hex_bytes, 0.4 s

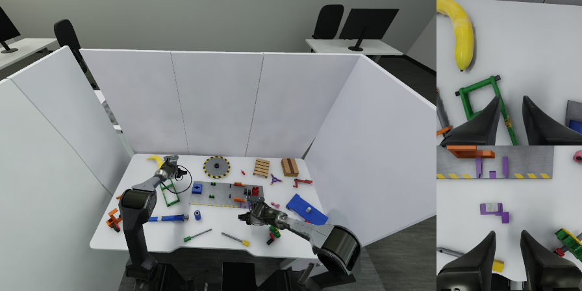R 164 859 315, 2 97 24, 100 -1 -7, 30. L -255 854 570, -14 89 43, 99 10 11, 27. Camera 944, 0 73 68, 100 0 0

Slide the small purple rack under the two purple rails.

8028057FB801801815B5C6184ED8098E182B495BD5
